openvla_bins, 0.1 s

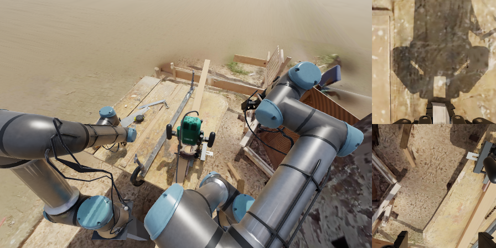R 312 -63 709, -3 22 98, -100 -1 -3, 87. L -432 133 1057, -2 64 77, -92 -31 23, 19. Camera 923, 2 -64 -77

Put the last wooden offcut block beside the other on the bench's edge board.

128 128 128 128 128 128 255 128 127 127 129 128 128 1
